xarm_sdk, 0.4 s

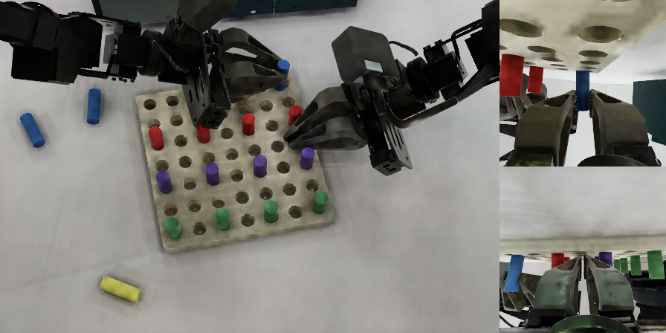R 342 -46 28, -16 82 -55, -98 -17 2, 2. L 417 -21 45, 14 -88 -46, 98 20 -9, 12. Camera -1 5 702, 42 0 -91, 0 -100 0
right.set_servo_cartesian([342.4, -45.7, 27.9, 177.9, 56.5, -81.8])
right.set_gripper_position(23)
left.set_servo_cartesian([417.1, -20.6, 45.0, -169.4, 62.2, 111.1])
left.set_gripper_position(150)

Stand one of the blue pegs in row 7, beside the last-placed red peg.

right.set_servo_cartesian([335.6, -46.1, 15.4, 176.5, 55.0, -81.9])
left.set_servo_cartesian([420.5, -21.5, 42.1, -169.6, 61.9, 110.8])
left.set_gripper_position(0)
